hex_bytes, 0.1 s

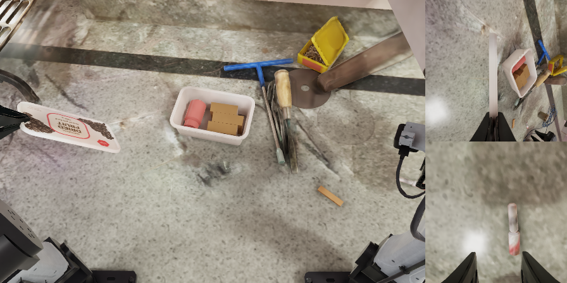R 382 658 317, -15 99 8, 46 0 89, 35. L -328 493 349, 45 75 49, 48 -67 57, 5. Camera 730, -3 85 52, 100 3 0

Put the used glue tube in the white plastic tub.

7F48068398097FD7F8A6B800800800800800800FFF
